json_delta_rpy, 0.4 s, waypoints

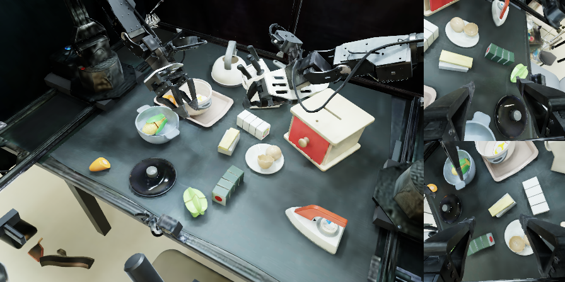R -18 -59 170, 4 68 -73, 80 -46 -38, 63. L -86 79 142, -18 -80 -57, -88 -13 46, 63. Camera -530 -223 631, 58 32 -75, 48 -88 0

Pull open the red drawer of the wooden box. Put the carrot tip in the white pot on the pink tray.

{"right": {"position": {"x": -4.3, "y": -39.0, "z": -1.2}, "rotation": {"roll": -8.7, "pitch": 9.4, "yaw": -19.6}, "grip": 0.84}, "left": {"position": {"x": -67.6, "y": 32.0, "z": -14.3}, "rotation": {"roll": 18.6, "pitch": 10.8, "yaw": 6.2}}}
